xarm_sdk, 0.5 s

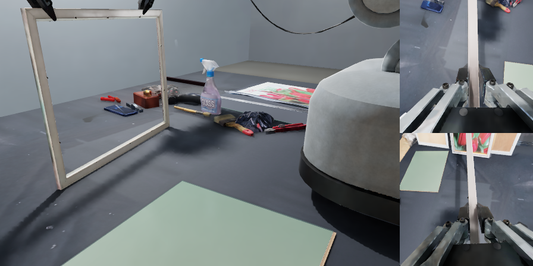R 556 150 382, -16 65 -74, 98 20 -3, 14. L 492 468 372, 7 -54 -84, -98 -20 5, 14. Camera -171 845 383, 56 -75 -36, -80 -60 0
right.set_servo_cartesian([556.2, 149.9, 381.9, -177.5, -42.1, 99.8])
right.set_gripper_position(117)
left.set_servo_cartesian([492.4, 468.4, 371.7, 176.8, -33.2, -76.4])
left.set_gripper_position(118)

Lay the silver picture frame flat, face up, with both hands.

right.set_servo_cartesian([492.3, 129.3, 386.4, -192.6, -41.4, 109.1])
right.set_gripper_position(0)
left.set_servo_cartesian([436.3, 449.6, 377.9, 190.6, -32.8, -85.0])
left.set_gripper_position(0)
